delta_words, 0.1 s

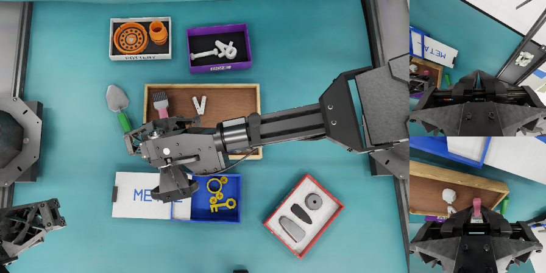R -88 629 146, -8 93 37, -97 0 -22, 19. L -289 520 -57, 1 100 0, -91 1 -42, 0. Camera 673, 0 98 20, 100 0 0

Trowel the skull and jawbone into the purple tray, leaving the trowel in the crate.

R right 4 down 9 away 1 tipright 1 close 19
